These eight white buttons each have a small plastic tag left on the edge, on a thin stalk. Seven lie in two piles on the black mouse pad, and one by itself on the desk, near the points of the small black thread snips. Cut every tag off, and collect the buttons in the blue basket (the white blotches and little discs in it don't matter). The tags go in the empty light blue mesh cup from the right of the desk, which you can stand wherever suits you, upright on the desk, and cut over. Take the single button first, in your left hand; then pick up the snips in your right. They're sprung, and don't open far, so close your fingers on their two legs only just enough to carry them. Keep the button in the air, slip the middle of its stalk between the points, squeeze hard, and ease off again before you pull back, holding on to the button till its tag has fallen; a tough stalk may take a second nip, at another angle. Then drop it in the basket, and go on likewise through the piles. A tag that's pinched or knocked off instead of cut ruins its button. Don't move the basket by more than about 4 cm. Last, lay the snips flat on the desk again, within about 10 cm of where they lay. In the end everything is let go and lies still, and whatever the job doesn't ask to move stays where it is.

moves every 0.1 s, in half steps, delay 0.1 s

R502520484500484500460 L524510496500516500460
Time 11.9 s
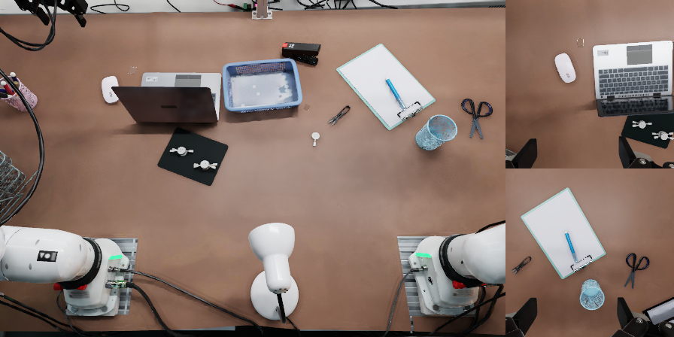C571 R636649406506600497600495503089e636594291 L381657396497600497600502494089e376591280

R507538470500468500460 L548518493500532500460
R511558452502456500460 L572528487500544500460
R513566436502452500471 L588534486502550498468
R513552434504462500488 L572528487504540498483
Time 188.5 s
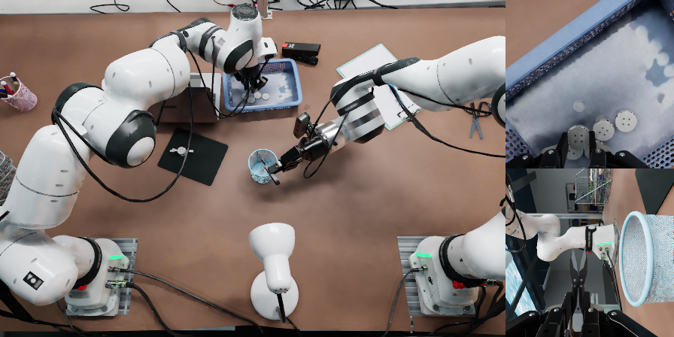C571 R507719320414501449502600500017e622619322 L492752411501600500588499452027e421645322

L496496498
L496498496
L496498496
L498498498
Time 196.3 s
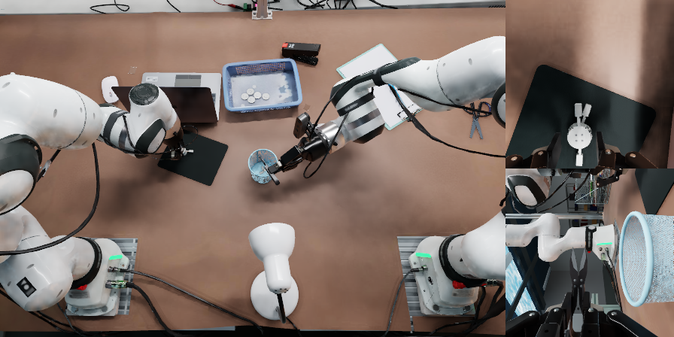C571 R507719320414501449501600500017e622619322 L433753352500600500496500600042e398597288

L502504502
L502502502
L502502502
L502502502
L502502502
L502502502
L502502502
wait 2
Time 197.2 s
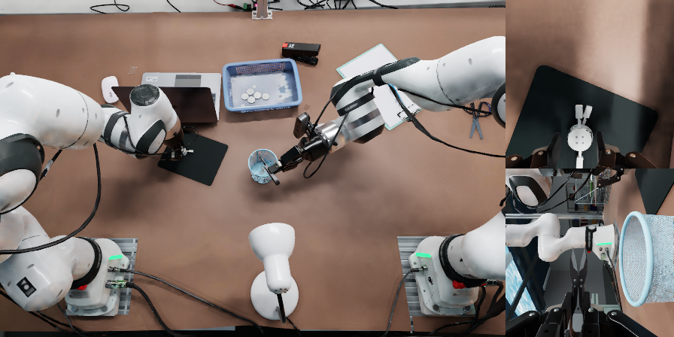C571 R507719320414501449501600500017e622619322 L433754352500600500495500600042e398597289

hold
hold
hold
hold
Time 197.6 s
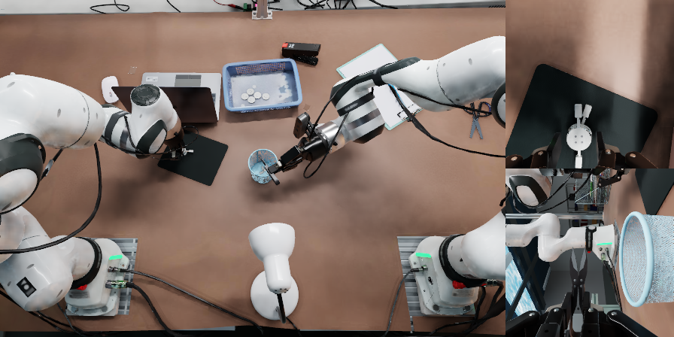C571 R507719320414501449501600500017e622619322 L433754352500600500495500600042e398597289

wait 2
L500500500500500500460
L500500500500500500460
L500500500500500500460
L500500500500500500473
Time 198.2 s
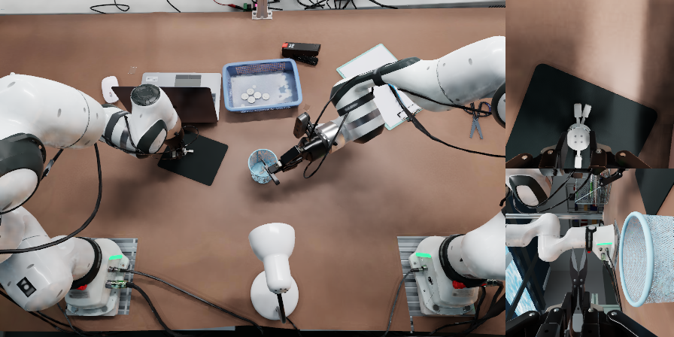C571 R507719320414501449501600500017e622619322 L433754352500600500495500600027e399597289

L500500500500500500474
L500500500500500500474
L500500500500500500474
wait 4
L504484498
L506468498500504500490
L516462494500520500490
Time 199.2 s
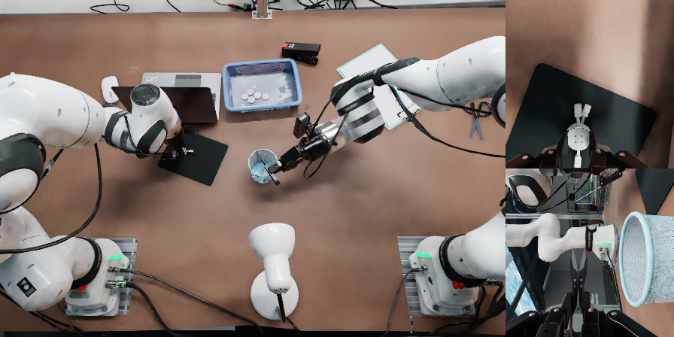C571 R507719320414501450501600500017e622619322 L434754352500600501495499600027e398597289

L524456486498536500490
L530454481498550500490
L530452477498556500490
L528454479498558502490
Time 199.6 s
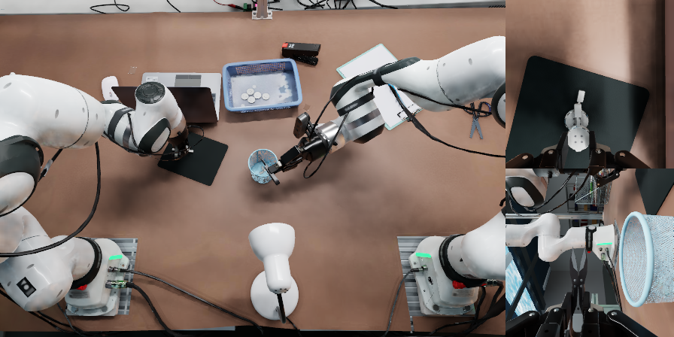C571 R507719320414501450501600500017e622619322 L438751352500600501510499600027e398597288

L526456478498560502490
L526456478498560502490
L526456478498560502490
L526456480498560502490
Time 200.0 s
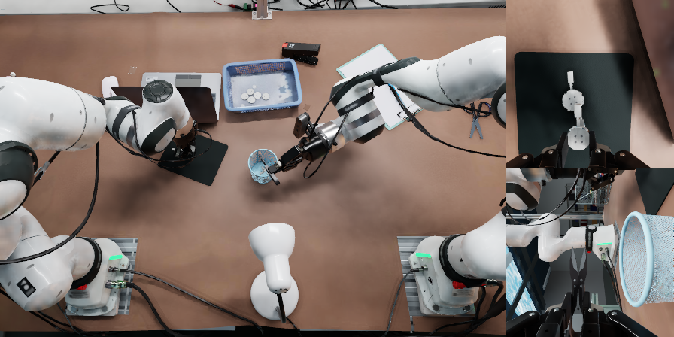C571 R507719320414501450501600500017e622619322 L444748350500600501536499593027e397596286

L526456480500562502490
L524456482500562502490
L524458482500560502490
L524456482498560502490
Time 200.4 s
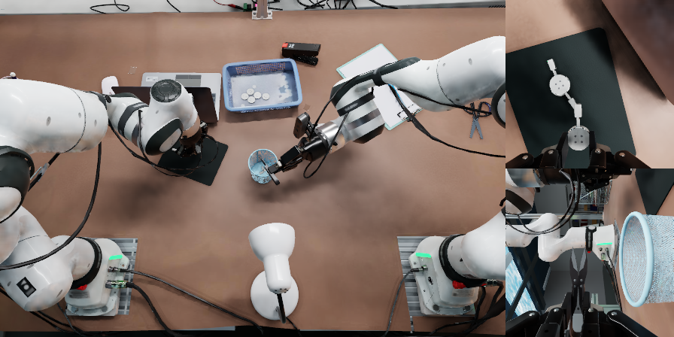C571 R507719320414501450501600500017e622619322 L450745348501600501561499579027e397595285

L524456484498560502490
L524456486500560502490
L522456488500560502490
L522456488500560502490
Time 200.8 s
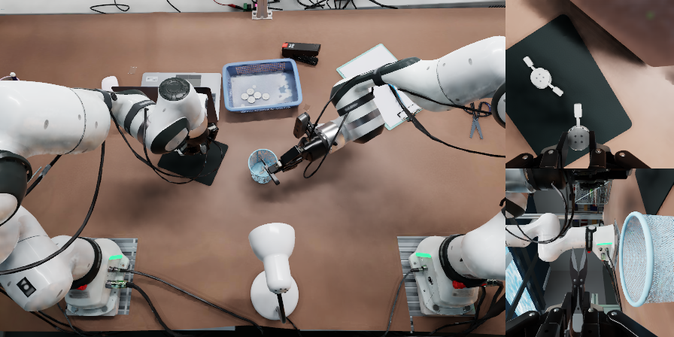C571 R507719320414501450501600500017e622619322 L455742347501600500581499559027e397595284

L520456488500562504490
L522456490500562504490
L522456492500560504490
L522456494500560502490
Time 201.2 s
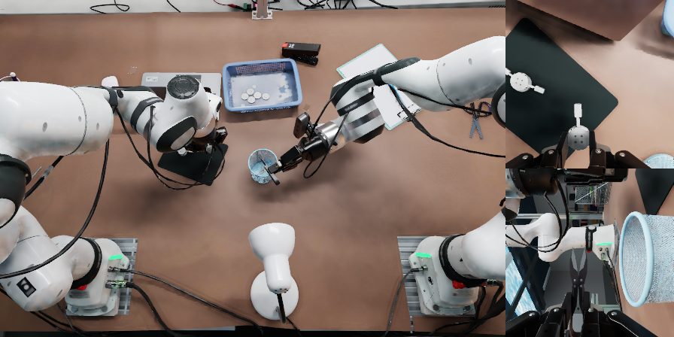C571 R507719320414501450501600500017e622619322 L461739345501600500594499534027e398595283

L520456496500560502490
L520458496500560502490
L520458496500560504490
L520458498502560504490
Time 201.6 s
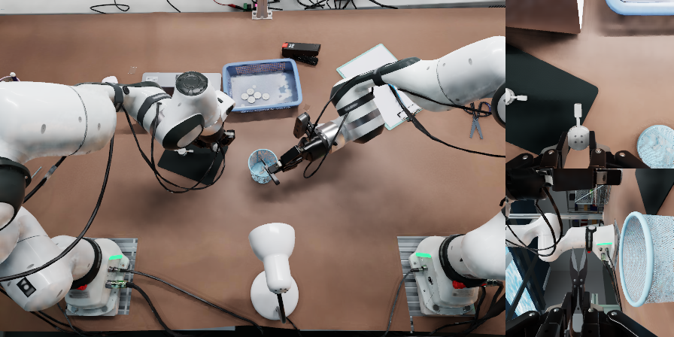C571 R507719320414501450501600500017e622619322 L466735345502600500600498507027e398595282

L520460500502560504490
L520462502502560504490
L520462504500560504490
L522464506500560504490
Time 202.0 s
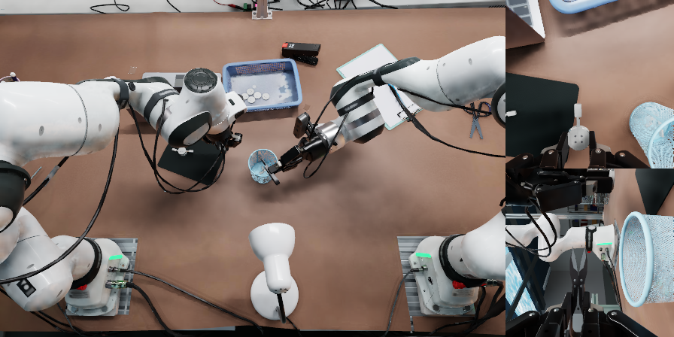C571 R507719320414501450501600500017e622619322 L472731344502600500598498479027e399595282

L522466508500560504490
L524468510502560504490
L524472510502560504490
L526474510500560506490
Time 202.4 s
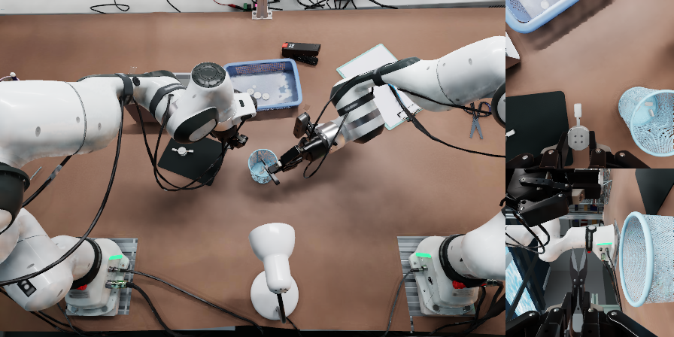C571 R507719320414501450501600500017e622619322 L477727345503600500588497452027e399595282

L526476512500560506490
L528476511500560506490
L530478509500560506490
L528480503500554506490
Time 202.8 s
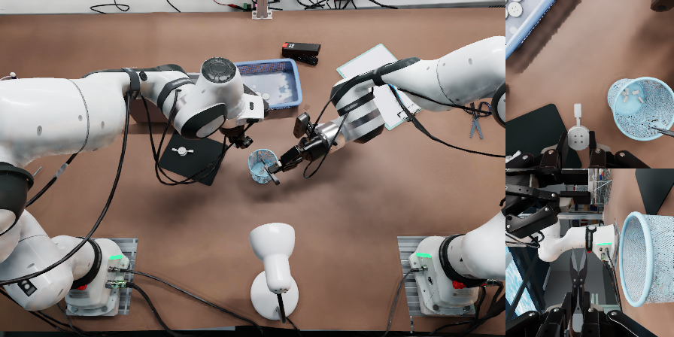C571 R507719320414501450501600500017e622619322 L482723345502600499571498430027e400596282

L526482496502546504490
L522484490502530504490
L516486486502520506490
L512490482500512506490
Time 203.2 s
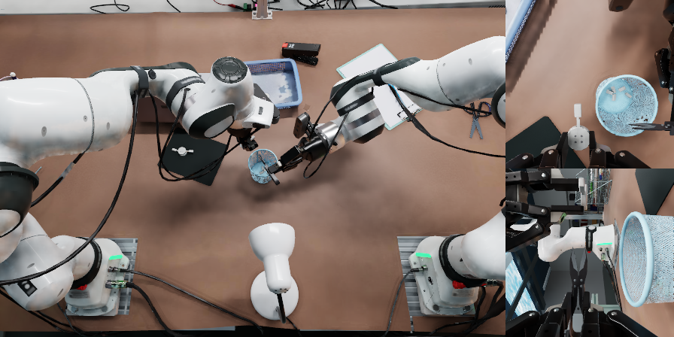C571 R507719320414501450501600500017e622619322 L488722343503600499557498418027e402596283

L512490478500510506490
L510492478500508506490
L508494478502506506490
L506494482502504506490
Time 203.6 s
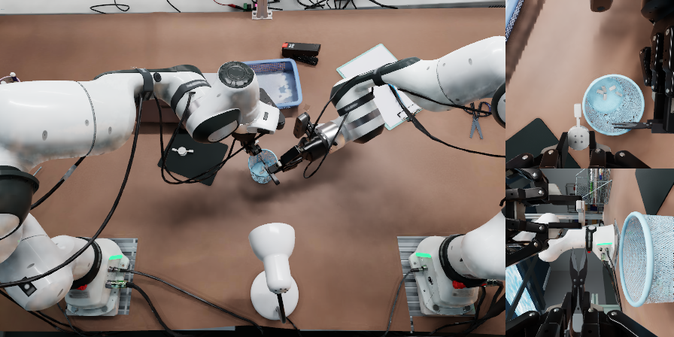C571 R507719320414501450501600500017e622619322 L490721339502600499554498416027e402596282

L502494488
L500494490
L498494492
L500494490
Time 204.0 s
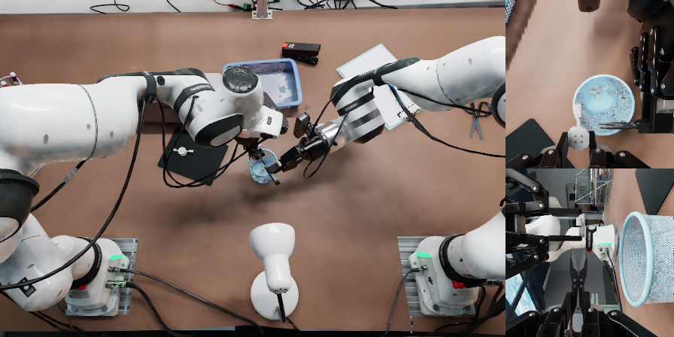C571 R507719320414501450501600500017e622619322 L492721337502600499554498416027e403596282

L500494488
L498494492
L494494496
L492494500
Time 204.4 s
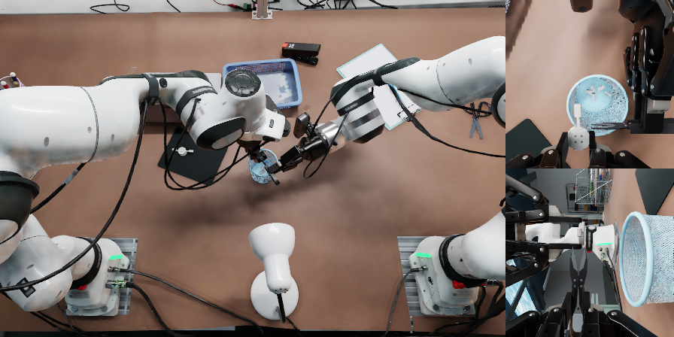C571 R507719320414501450501600500017e622619322 L493721335502600499554498416027e403596281

L490494504
L490494504
L490494504
L494494502
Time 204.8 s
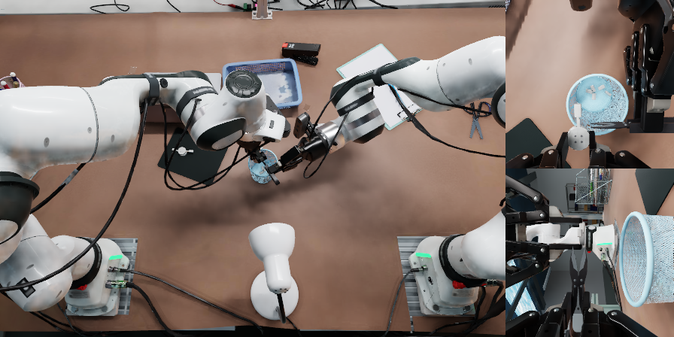C571 R507719320414501450501600500017e622619322 L493721335501600499553498416027e403596281

L498494502
L498494502
hold
hold
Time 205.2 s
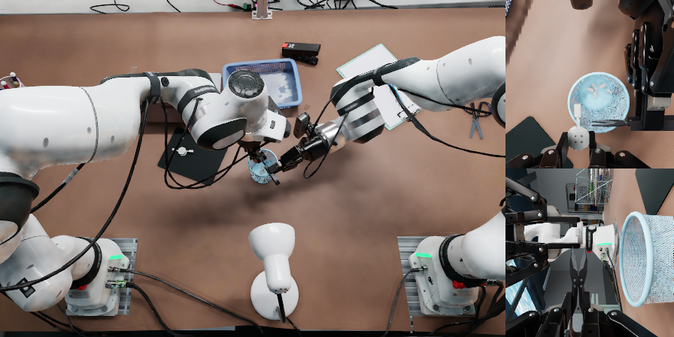C571 R507719320414501450501600500017e622619322 L493720335500600500553500415027e403596281

hold
hold
hold
hold
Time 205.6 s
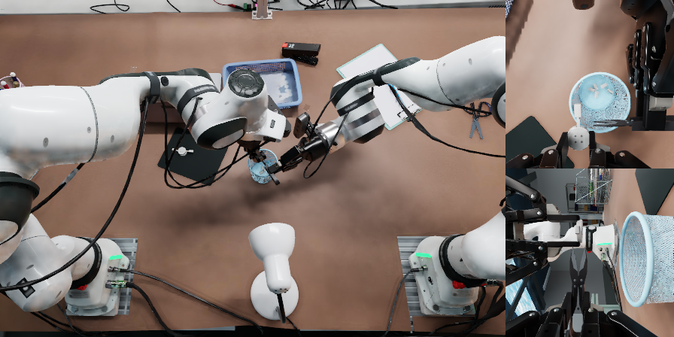C571 R507719320414501450501600500017e622619322 L492720335500600500553500415027e403596281

hold
L500500494
L502500492
L502500488
L502500486
L502500486
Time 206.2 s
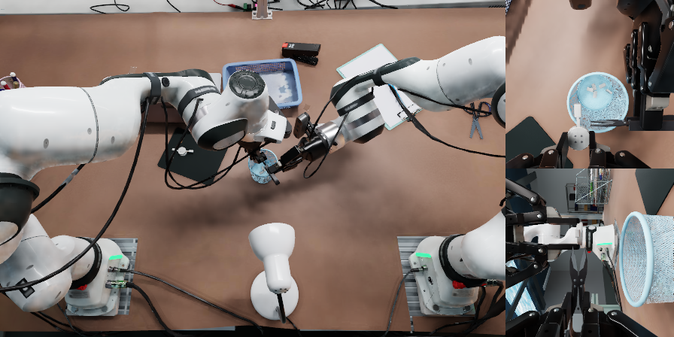C571 R507719320414501450501600500017e622619322 L493720334500600500553500415027e403596281

L502500486
L500500486
L500500486
L502500484
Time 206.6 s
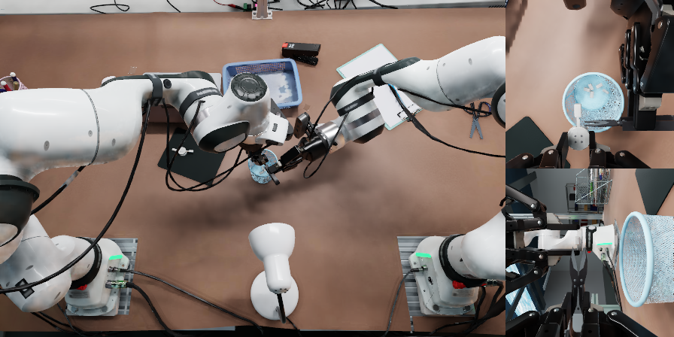C571 R507719320414501450501600500017e622619322 L494720333500600500553500415027e404596281

L502500484
L502500484
L502500484
L500500486
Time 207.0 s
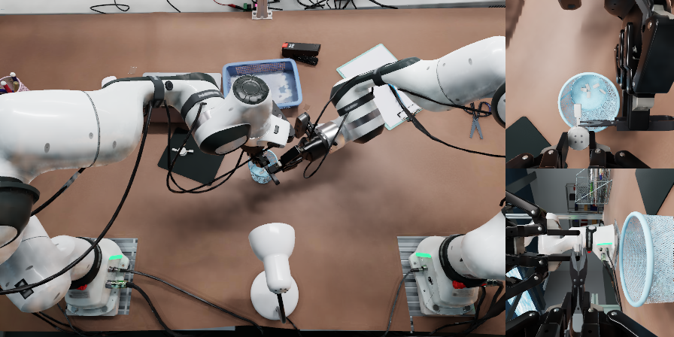C571 R507719320414501450501600500017e622619322 L495720331500600500553500415027e404596280

L498500490
L496500492
L496500494
L496500494
L496500494
L496500494
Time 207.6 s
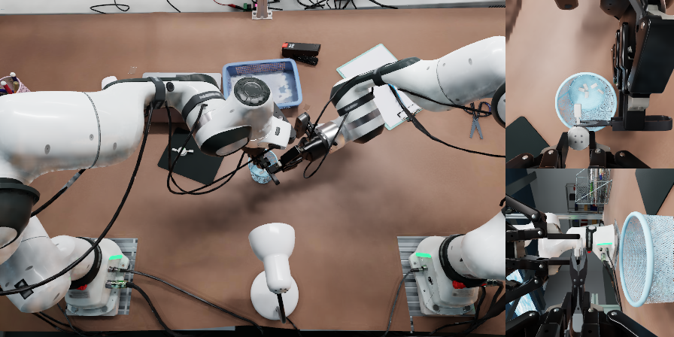C571 R507719320414501450501600500017e622619322 L495720330500600500553500415027e404596280

L494500498
L494498500
L496496502
L498496502
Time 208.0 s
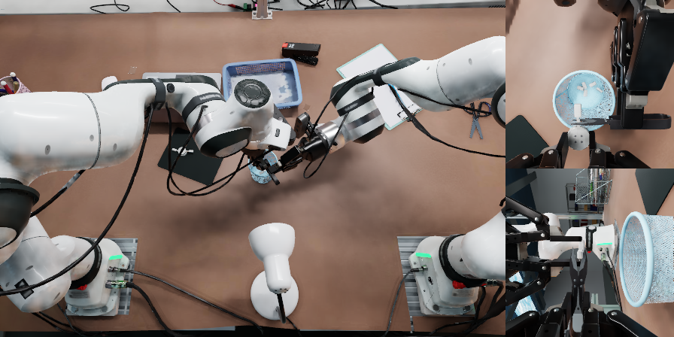C571 R507719320414501450501600500017e622619322 L495721330499600499553500415027e404596280

L500496500
hold
hold
hold
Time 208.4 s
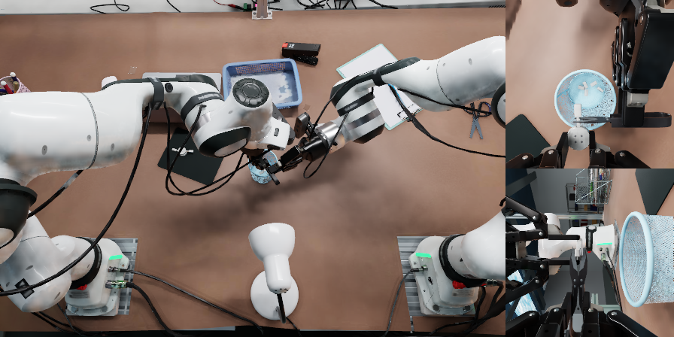C571 R507719320414501450501600500017e622619322 L494720330499600500553500415027e403596280

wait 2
R500500500500500500492
R500500500500500500492
R500500500500500500492
R502502500500500500495
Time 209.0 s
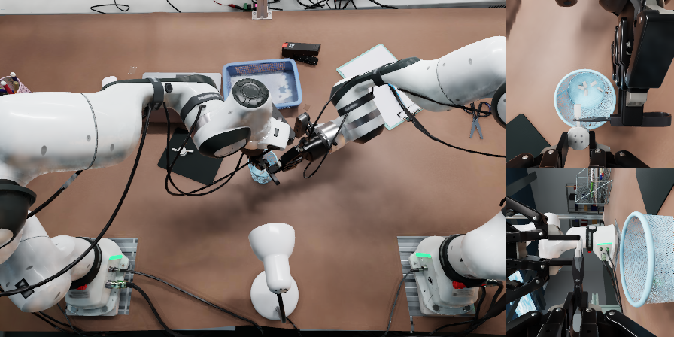C571 R507719320414501449501600500014e622619322 L495720330500600500553500415027e403596280

hold
R502502502500500500495
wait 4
L502502502
L504502504
L506502504
L508502506
L508502506
L508502506
L508502506
L508502504
L510502504
L510502504
R500500500500500500514 L508500504
R500500498 L506500502
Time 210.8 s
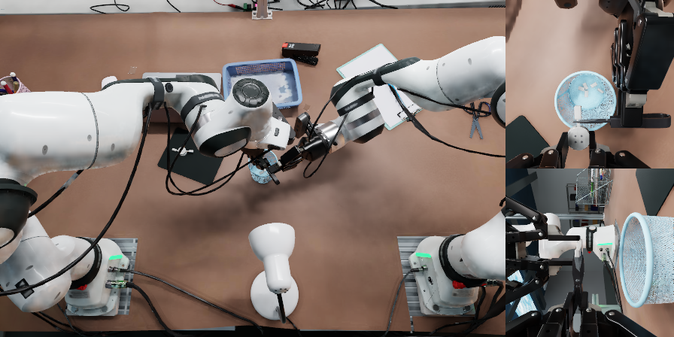C571 R507719320414501450501600500014e622619322 L495720330500600500553500415027e404596280

L504500502
R498498496500500500491
R498498494500500500490
R498498494500500500491
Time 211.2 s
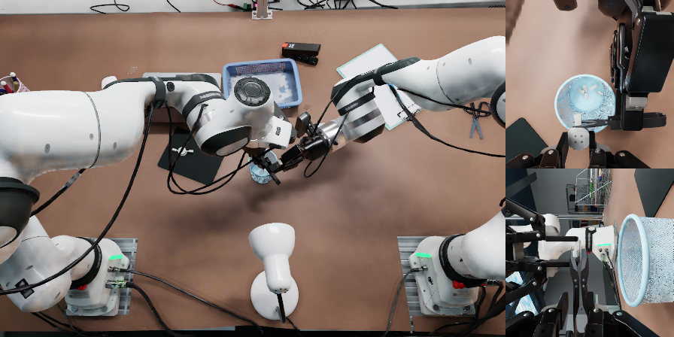C571 R508720321413501450501600500021e622619322 L496720331500600500553500415027e404597280

R498498494
R498498494
R498498494
R498498496
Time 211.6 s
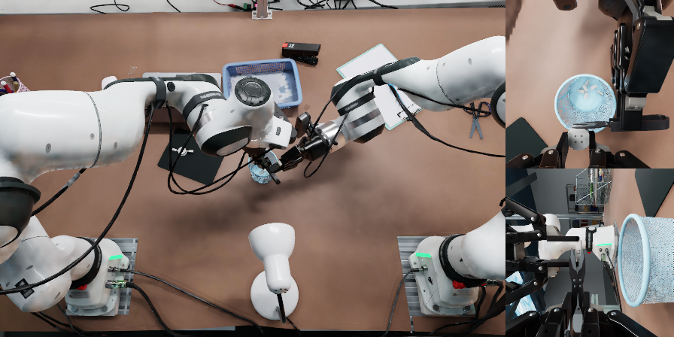C571 R508719321414501450501600500017e622619322 L496720331500600500553500415027e404597281

hold
hold
hold
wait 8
L492500504
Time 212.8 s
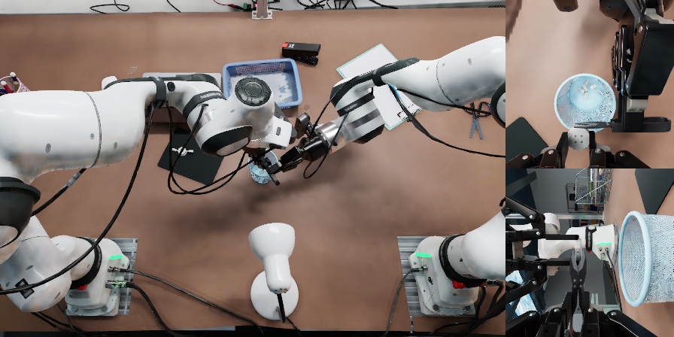C571 R507720320414501450501600500017e622619322 L496720331500600500553500415027e404597281

L486500508
L474500522
L465500533
L457502555
L453504573
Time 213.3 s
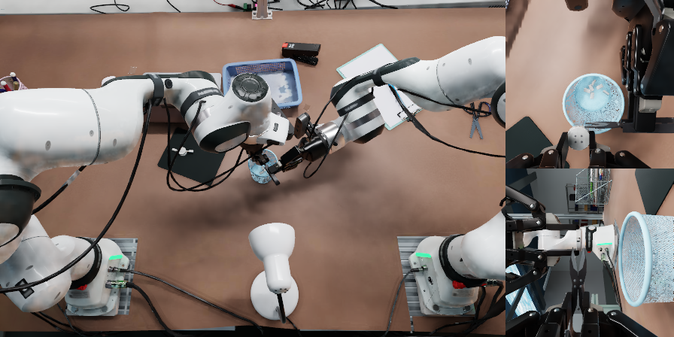C571 R507720320414501450501600500017e622619322 L494720334499600500554500416027e404597281

L457506567
L471512573
L487518578
L499520572
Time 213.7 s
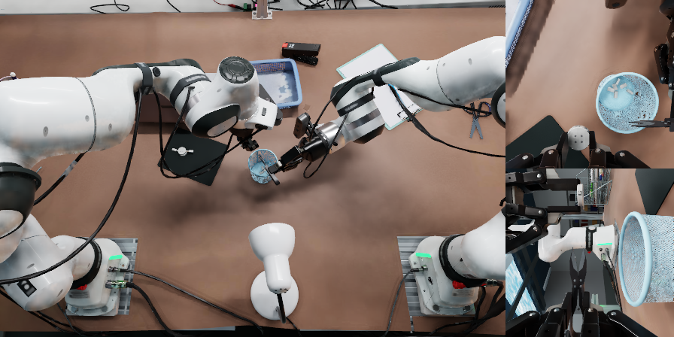C571 R507719320414501450501600500017e622619322 L487721345499600500554501416027e403597284

L505524580
L504526586
L505524580
L502524586
